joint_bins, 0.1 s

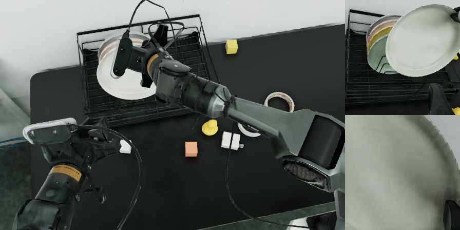R joints 48 120 -105 -52 43 7, 479 35 316, 81 10 -58, 55 -45 70, 4. L joints -23 56 -34 -1 9 -22, 293 171 352, 81 -36 -46, -23 -92 32, 27. Camera 21 78 934, 40 -9 -91, -23 -97 0

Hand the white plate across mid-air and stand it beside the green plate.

129 133 124 121 128 129 0 128 128 128 128 128 128 73
